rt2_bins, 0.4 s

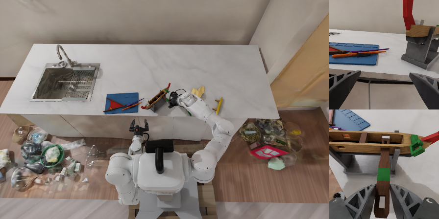R 578 -59 104, 43 49 -75, 75 -67 0, 20. L 450 178 34, 98 -1 -18, -1 -100 4, 76. Camera -182 -29 1351, 48 1 -88, -2 -100 -2

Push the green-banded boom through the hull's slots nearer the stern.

0 133 133 128 128 128 128 255 128 128 128 128 128 128 0
